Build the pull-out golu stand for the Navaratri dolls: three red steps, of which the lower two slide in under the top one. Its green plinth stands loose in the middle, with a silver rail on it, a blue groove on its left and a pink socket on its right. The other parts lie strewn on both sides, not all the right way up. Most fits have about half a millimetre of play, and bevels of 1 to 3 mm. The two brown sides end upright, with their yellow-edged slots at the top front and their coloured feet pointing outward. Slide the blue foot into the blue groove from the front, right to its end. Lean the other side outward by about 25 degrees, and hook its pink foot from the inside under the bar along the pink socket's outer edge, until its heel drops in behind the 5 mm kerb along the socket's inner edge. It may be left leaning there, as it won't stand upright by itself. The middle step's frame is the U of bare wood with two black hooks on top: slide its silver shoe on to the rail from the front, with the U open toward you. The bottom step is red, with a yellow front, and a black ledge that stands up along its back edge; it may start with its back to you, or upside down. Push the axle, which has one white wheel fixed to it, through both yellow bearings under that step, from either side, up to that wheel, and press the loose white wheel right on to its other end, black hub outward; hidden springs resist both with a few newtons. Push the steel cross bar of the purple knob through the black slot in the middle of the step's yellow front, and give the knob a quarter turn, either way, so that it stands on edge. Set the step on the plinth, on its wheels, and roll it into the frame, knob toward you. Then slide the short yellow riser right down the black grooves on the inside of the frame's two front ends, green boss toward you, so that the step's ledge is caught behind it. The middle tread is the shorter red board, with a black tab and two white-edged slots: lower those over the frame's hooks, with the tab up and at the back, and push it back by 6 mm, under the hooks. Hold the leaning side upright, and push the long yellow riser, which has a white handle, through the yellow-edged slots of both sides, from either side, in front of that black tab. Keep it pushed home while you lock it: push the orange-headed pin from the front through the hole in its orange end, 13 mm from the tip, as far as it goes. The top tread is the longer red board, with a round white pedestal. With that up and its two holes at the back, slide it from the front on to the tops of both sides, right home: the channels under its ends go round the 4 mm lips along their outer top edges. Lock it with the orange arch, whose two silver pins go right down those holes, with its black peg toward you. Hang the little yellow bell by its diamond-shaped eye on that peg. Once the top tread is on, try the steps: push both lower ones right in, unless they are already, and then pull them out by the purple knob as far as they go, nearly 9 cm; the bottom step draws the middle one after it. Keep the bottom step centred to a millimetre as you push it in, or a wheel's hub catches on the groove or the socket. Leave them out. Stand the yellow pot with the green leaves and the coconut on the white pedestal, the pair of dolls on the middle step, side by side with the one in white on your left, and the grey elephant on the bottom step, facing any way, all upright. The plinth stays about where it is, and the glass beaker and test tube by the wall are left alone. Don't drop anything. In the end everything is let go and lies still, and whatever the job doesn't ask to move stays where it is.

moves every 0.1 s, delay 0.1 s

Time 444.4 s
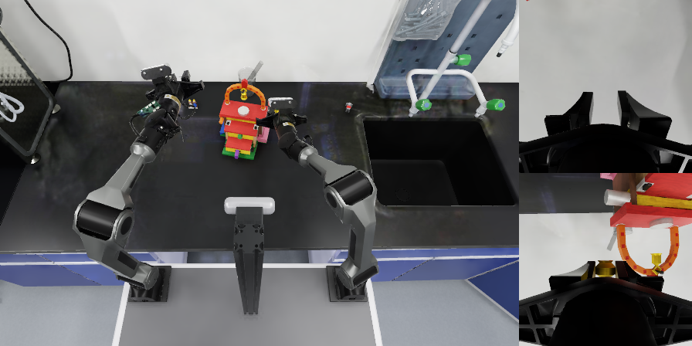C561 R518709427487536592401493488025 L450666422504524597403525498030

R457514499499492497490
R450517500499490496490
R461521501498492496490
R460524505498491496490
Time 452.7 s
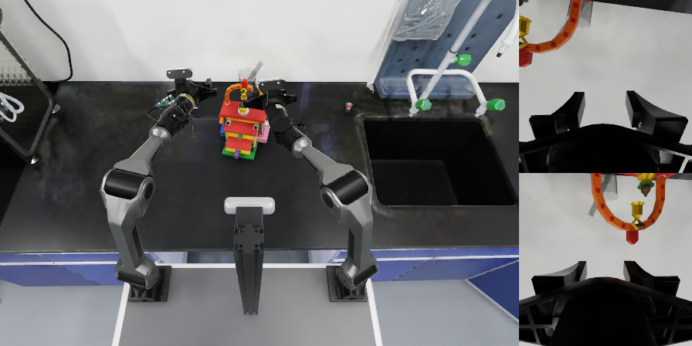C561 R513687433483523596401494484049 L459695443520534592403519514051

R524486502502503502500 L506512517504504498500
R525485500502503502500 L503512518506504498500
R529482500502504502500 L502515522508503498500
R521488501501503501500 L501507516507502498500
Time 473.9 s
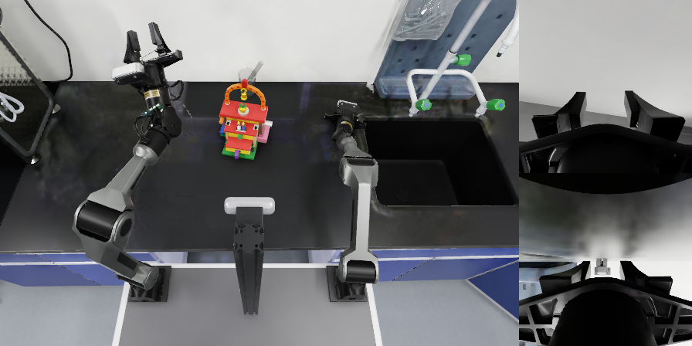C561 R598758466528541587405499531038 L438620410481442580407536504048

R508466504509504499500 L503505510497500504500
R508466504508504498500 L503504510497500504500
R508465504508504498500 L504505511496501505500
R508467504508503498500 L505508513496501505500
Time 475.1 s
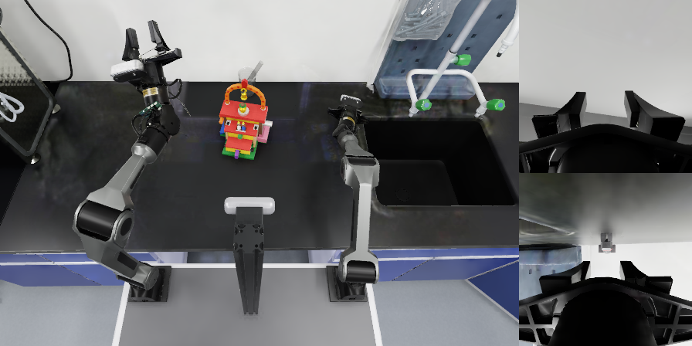C561 R600749468532533589406498535038 L438620411482444581406534503048

hold
L499498498
L499498498
L499498499
L499499499
L499499499
L499499499
L499499499
L499499499
hold
R501506502
R502510505
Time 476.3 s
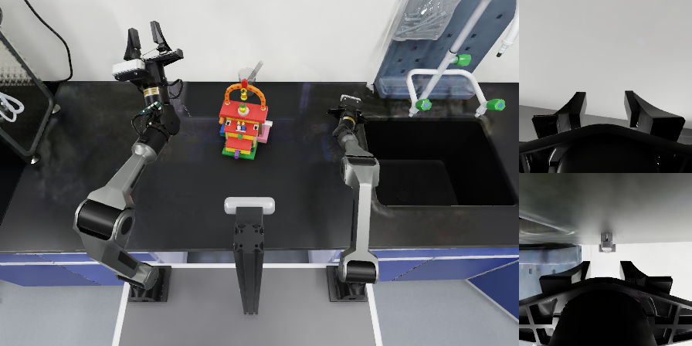C561 R600749468532533589406498535038 L439621412483444581406533503048

R503515508
R504517509
R504515508
R505512507
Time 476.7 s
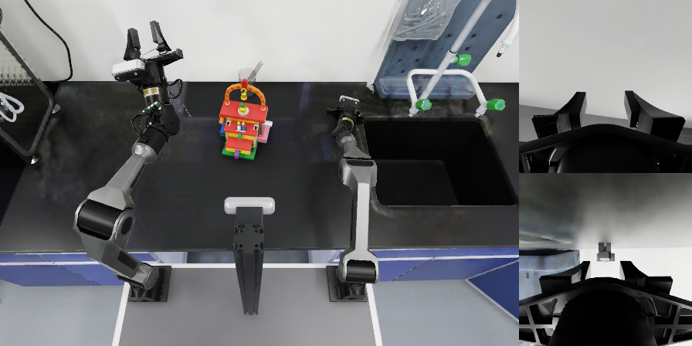C561 R600754471532533589406498534038 L438621412483444581406533503048

R505509505
R505507504
R504504502
R503501501
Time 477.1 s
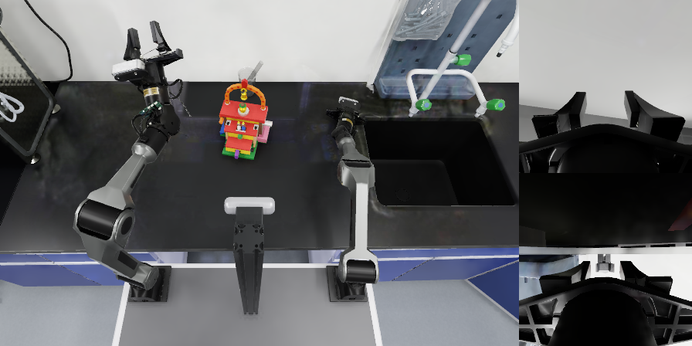C561 R601757473532533589406498535038 L438621412483444581406533503048

R502499500499500501462
R502499500500500501462
R503499500500500501478
R502499500500500501485
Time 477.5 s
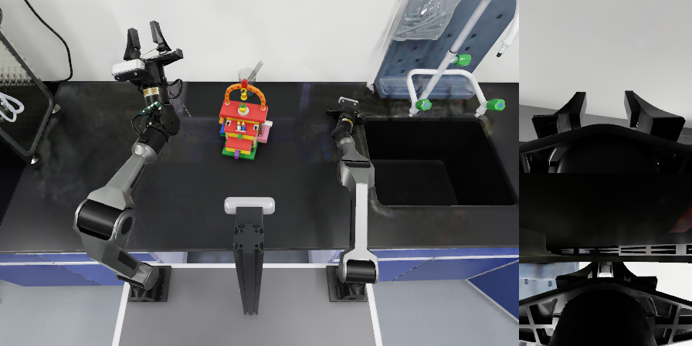C561 R601757473532533589406498535016 L438621412483444581406533503048

R502499500500499500485
R502498500500499500485
R501492499
R500485498
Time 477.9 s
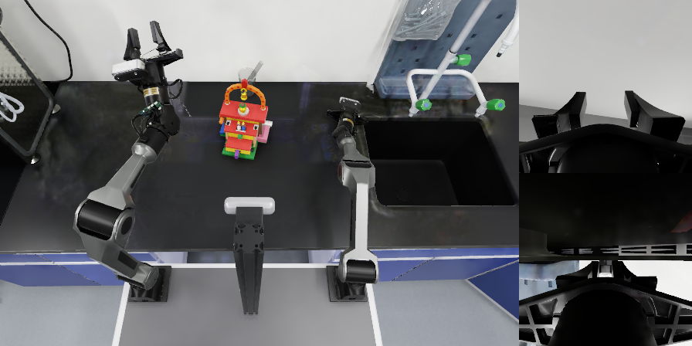C561 R602757473531534589406498534016 L438621412483444581406533503048

R499479499
R500476500
R500484499
R500492499
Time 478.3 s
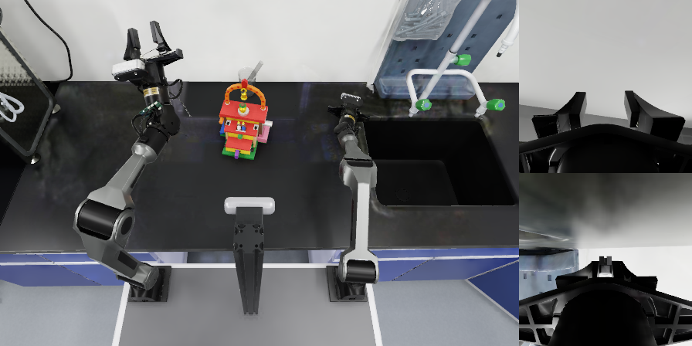C561 R602751473531533589406498534016 L438621412483444581406533503048

R500498498
R500501498
hold
hold
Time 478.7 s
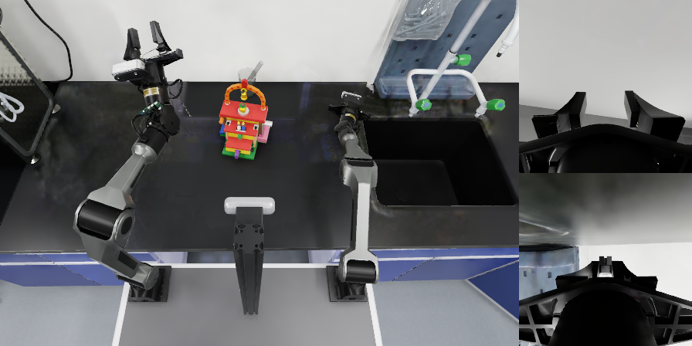C561 R602750473531533589406498534016 L438621412483444581406533503048

hold
hold
hold
hold
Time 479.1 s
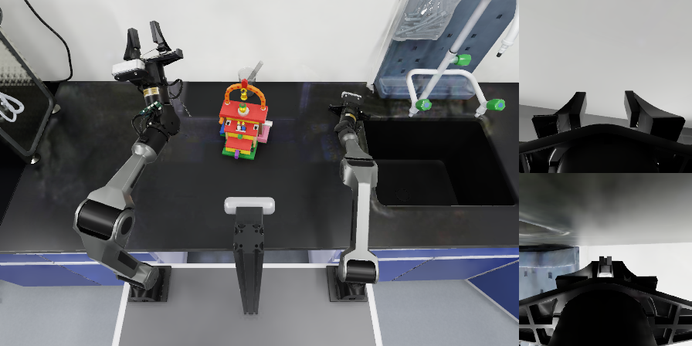C561 R602750473531533589406498534016 L438621412483444581406533503048

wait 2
R491494500
R482487499501499499490
R468477495502498501490
R457470492503497503490
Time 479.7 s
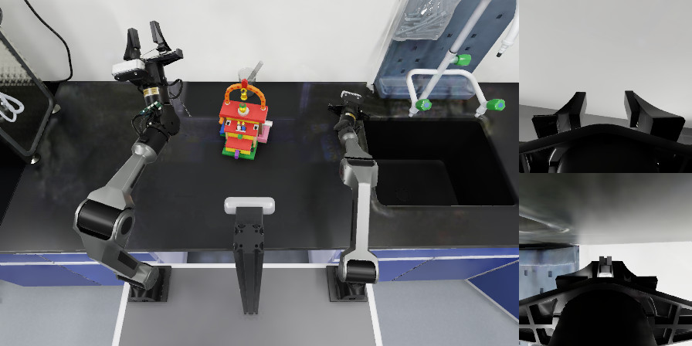C561 R599748472531534589406498534016 L438621412483444581406533503048

R454470488503498504490
R457472486503498505490
R461477484502499505490
R477487489501500504490
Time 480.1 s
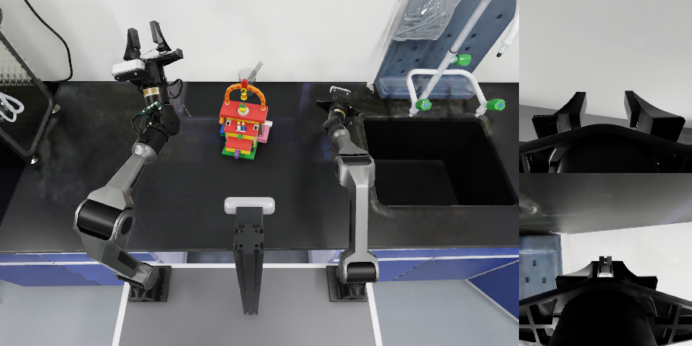C561 R583737468526534591405493530016 L438621412483444581406533503048

R477490487501501504490
R474491482500501505490
R468490478500500506490
R475493485500500504490
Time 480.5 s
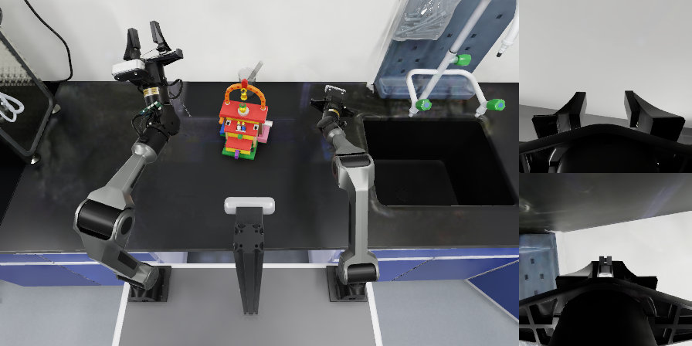C561 R576732462525535590406488530016 L438621412483444581406533503048

R475494483500500504490
R474497477499500504490
R471498472498500505490
R477499480499500504490
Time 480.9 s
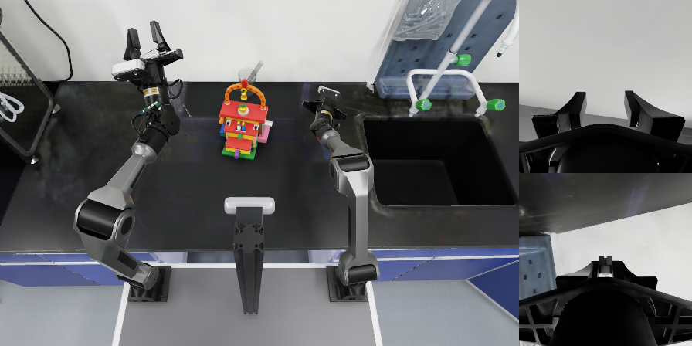C561 R567728455522536590406483530016 L438621412483444581406533503048

R477501479499500503490
R478504474498500502490
R474506468497500502490
R480507477497499502490
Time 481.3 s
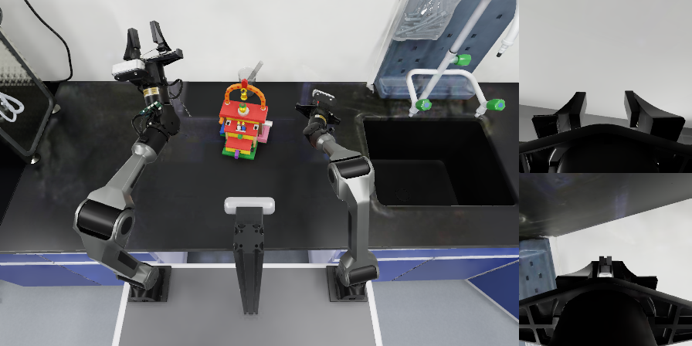C561 R560725446521538590407480530016 L438621412483444581406533503048

R480508476497499501490
R480510472497498500490
R477512466497498500490
R482512476497498499490
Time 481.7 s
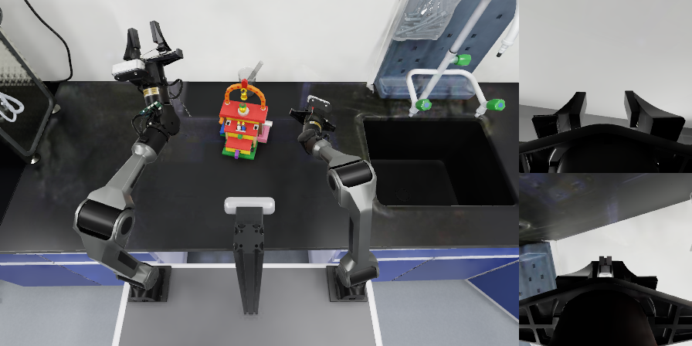C561 R554723437519540590407478529016 L438621412483444581406533503048

R481513475498497498490
R481514471497496496490
R478515465497495496490
R482515476498495495490
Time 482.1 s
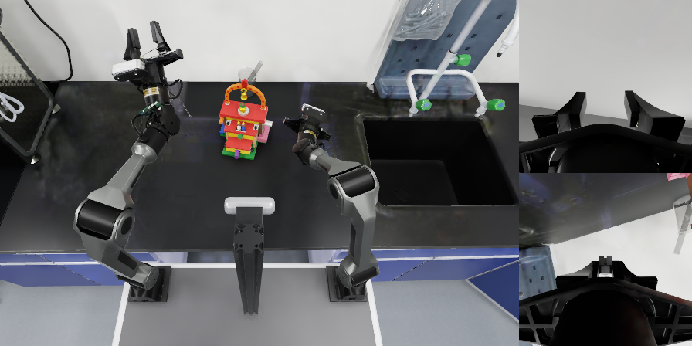C561 R548722427516541590406478527016 L438621412483444581406533503048

R481515476498493495490
R479517473499492493490
R475518467499490492490
R480518476499492493490
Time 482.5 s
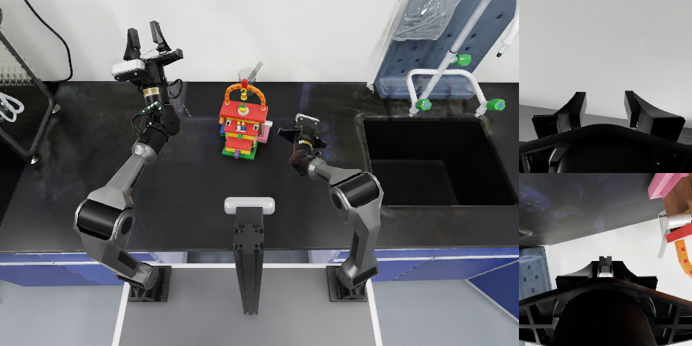C561 R543722418511541591404480521016 L438621412483444581406533503048

R476518479500490492490
R473518479501488491490
R470519478501487490490
R464522482501485490490
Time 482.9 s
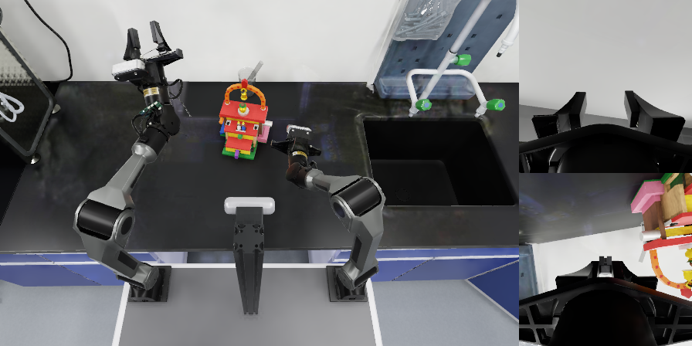C561 R534724409501539592401486507016 L438621412483444581406533503048

R459525487502484490490
R462525491502485491490
R461527497502486492490
R459527503502487493490
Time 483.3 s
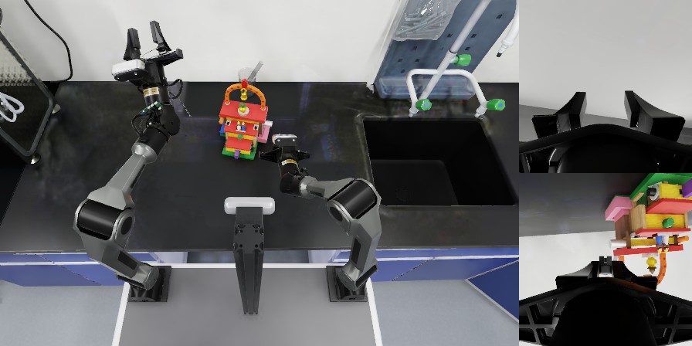C561 R522725405488536593401492490016 L438621412483444581406533503048

R455526507503487494490
R464520508503490495490
R466523511503492496490
R468527515502493496490
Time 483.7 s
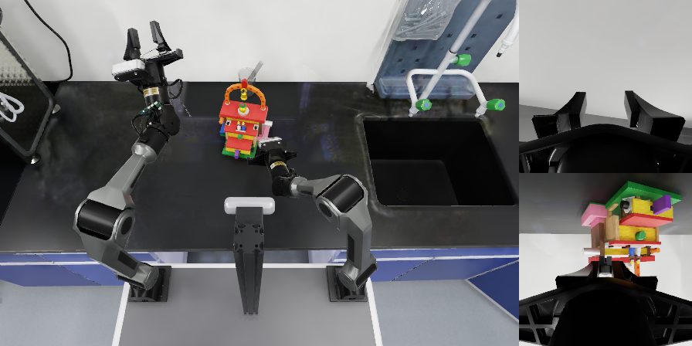C561 R510729406478535591402496478016 L438621412483444581406533503048

R467529516501493497490
R471527515501494497490
R475525513501495498490
R480523511500497498490
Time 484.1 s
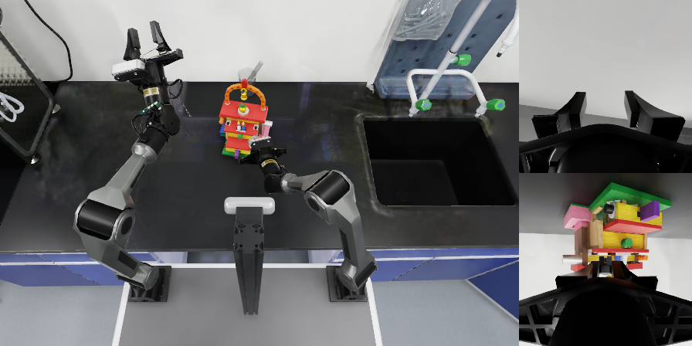C561 R502734411473534590404498472016 L438621412483444581406533503048

R483522509500497499490
R485520507
R489518504
R491516504
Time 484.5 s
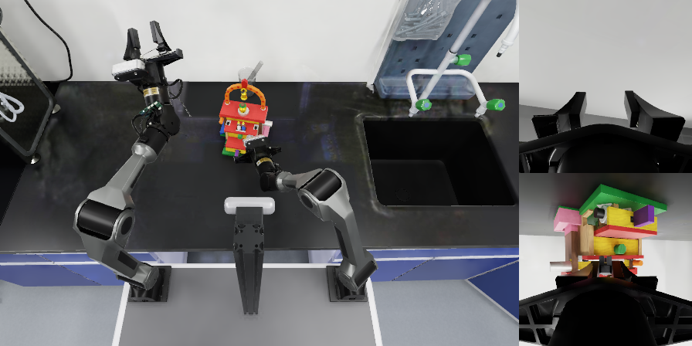C561 R499737414472534590404498471016 L438621412483444581406533503048

R490516504
R489517505
R489518506500498498490
R491517505
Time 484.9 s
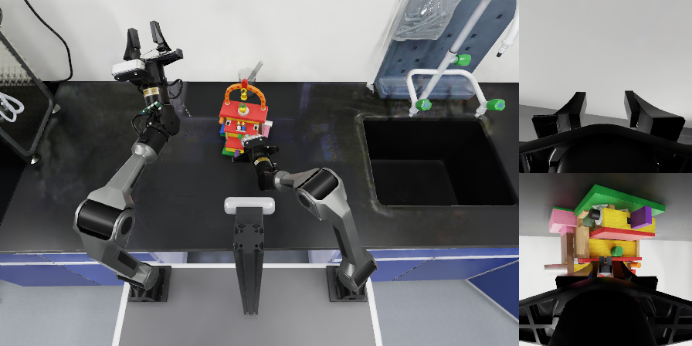C561 R497738415471533590405497470016 L438621412483444581406533503048

R494515503
R496513502
R497513502
R496513502
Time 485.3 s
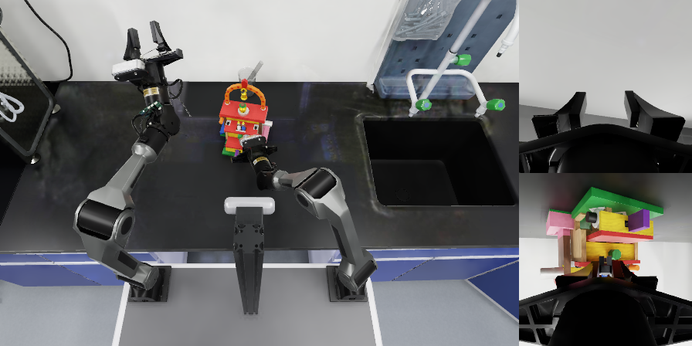C561 R496739415471534589405497470016 L438621412483444581406533503048

R497512502
R498509501
R498504501
R499499501
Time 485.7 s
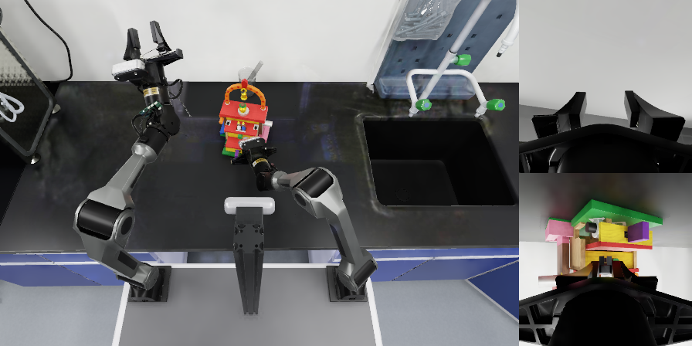C561 R495743415471535589405499469016 L438621412483444581406533503048

R499497500
R499498500
hold
hold
